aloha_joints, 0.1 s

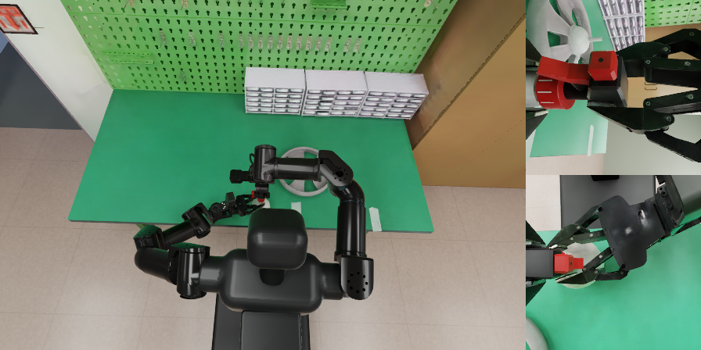R joints -99 -4 102 -91 -75 76 24, 400 43 212, 0 0 -100, 100 0 0, 26. L joints -22 52 -68 -93 43 -24 -21, 400 47 136, 37 -92 -11, -93 -37 -1, 36. Camera -151 36 1397, 48 1 -88, 5 -100 2
[-0.384, 0.902, -1.188, -1.627, 0.742, -0.417, -0.365, 0.34, -1.734, -0.070, 1.783, -1.582, -1.304, 1.325, 0.418, 0.24]

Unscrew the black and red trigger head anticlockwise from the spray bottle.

[-0.384, 0.903, -1.188, -1.627, 0.742, -0.417, -0.365, 0.00, -1.847, -0.102, 1.950, -1.732, -1.010, 1.021, 0.716, 0.00]
